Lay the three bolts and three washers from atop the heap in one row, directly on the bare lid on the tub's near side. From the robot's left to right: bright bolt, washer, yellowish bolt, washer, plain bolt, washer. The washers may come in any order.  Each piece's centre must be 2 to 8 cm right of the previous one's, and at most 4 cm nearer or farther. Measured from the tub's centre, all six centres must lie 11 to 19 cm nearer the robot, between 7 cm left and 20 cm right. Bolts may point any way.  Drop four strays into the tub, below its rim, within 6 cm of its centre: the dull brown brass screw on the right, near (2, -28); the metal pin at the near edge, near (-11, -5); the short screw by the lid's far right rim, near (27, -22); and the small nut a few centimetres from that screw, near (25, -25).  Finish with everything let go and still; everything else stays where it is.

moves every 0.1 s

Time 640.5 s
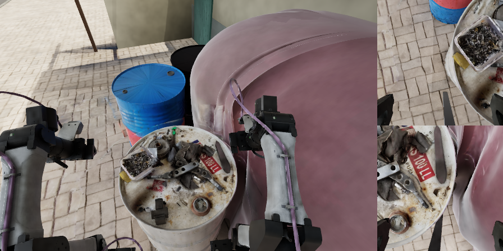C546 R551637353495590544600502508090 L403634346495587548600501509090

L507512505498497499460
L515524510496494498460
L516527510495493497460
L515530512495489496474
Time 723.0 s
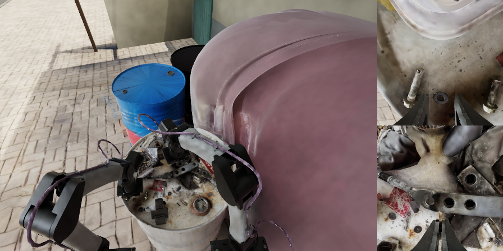C546 R480679366481596521590509543002 L436703336494600506599505515024

R468508514503496500500 L513470514514511490500
R460508515504494500500 L513466513515514490500
R469509510503495500500 L513471514513512491500
R469510510503495499500 L511471515513512491500
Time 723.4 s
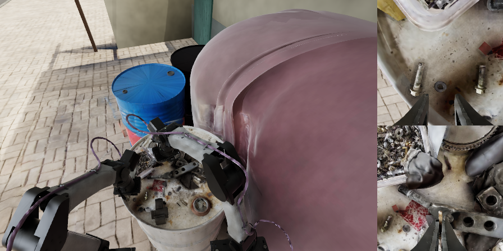C546 R469679368478595523587509549002 L436697336498599514600501506024

R468509513503495499500 L508471514513513490500
R459509515504493499500 L507466514515514490500
R470511509502495499500 L509470515514513490500
R472513507501494498500 L507471515515514490500
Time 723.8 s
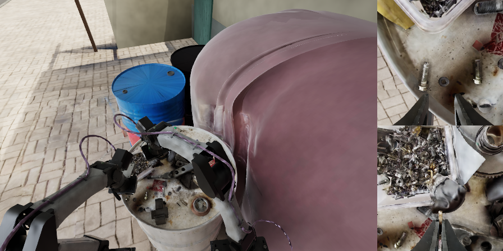C546 R457678371474593525584509554002 L435691336503598522600498497024

R471513509501494497500 L503472515515515490500
R462512513502492498500 L499468515517516490500
R472515507502493497500 L504470517516514491500
R476526504501493496500 L501472517516516491500
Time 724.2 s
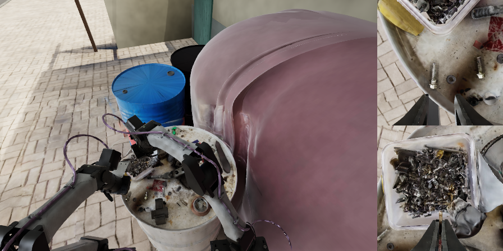C546 R445678373471592526580509560002 L431686336509596528599494488023

R478535505501492496500 L497474517517517491500
R472539510503491497500 L491473517519518490500
R479548508503491498500 L486471518522522490500
R486550507504491499500 L482470520525526490500
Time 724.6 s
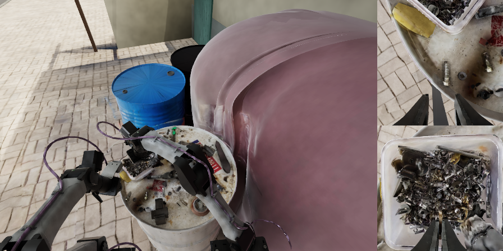C546 R438687374471592524575507565002 L422683336517593534597490480023

R493544507504493500500 L478470521527528490500
R495539507503495500500 L479468521530531490500
R495529508503496501518 L479467522531533491500
R496523507502497500518 L478463525533533492500
